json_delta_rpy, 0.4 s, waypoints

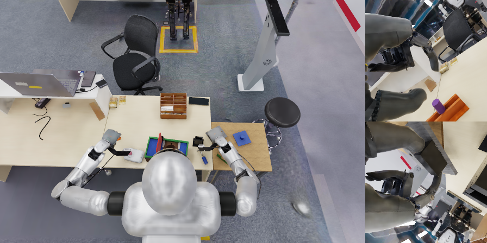R 500 -243 56, 25 -24 -94, 87 49 11, 43, tips 47 118 110, 43 172 116, 15 109 55, -1 115 59, -24 114 57. L 429 384 167, 36 26 -90, -86 47 -21, 36, tips 42 -119 95, 44 -151 129, 17 -105 64, 1 -110 63, -23 -110 63. Camera -118 -38 1402, 48 0 -88, 1 -100 0

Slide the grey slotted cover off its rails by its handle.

{"right": {"position": {"x": -0.1, "y": 1.8, "z": -16.7}, "rotation": {"roll": 0.1, "pitch": 0.0, "yaw": 0.2}, "grip": 0.00, "thumb": {"thumb_x": 0.2, "thumb_y": -0.8, "thumb_z": 0.6}, "index": {"index_x": 0.0, "index_y": -0.2, "index_z": 0.0}, "little": {"little_x": 0.0, "little_y": 0.0, "little_z": -0.1}}, "left": {"position": {"x": 0.0, "y": 0.1, "z": -0.1}, "grip": 0.44, "thumb": {"thumb_x": -0.2, "thumb_y": -0.3, "thumb_z": -0.6}, "index": {"index_x": 0.0, "index_y": 0.2, "index_z": 0.0}}}
